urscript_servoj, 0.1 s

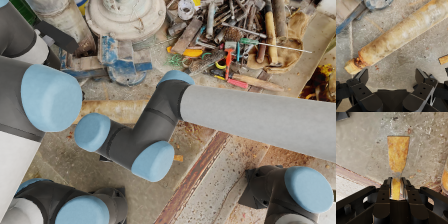R joints -124 -80 108 -100 -97 -20, 157 114 135, -7 -33 -94, 97 -23 0, 17. L joints -203 -116 116 -89 -89 17, 332 313 306, -1 2 -100, -65 -76 -1, 85. Camera 63 68 767, 35 -4 -94, -13 -99 -1
servoj([-2.1650, -1.3949, 1.8936, -1.7460, -1.6917, -0.3412]) # right
rq_move(203) # right
servoj([-3.5469, -2.0298, 2.0202, -1.5515, -1.5565, 0.3004]) # left
rq_move(0) # left

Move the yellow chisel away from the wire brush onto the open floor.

servoj([-2.0838, -1.3932, 1.9003, -1.7522, -1.7014, -0.3765]) # right
rq_move(255) # right
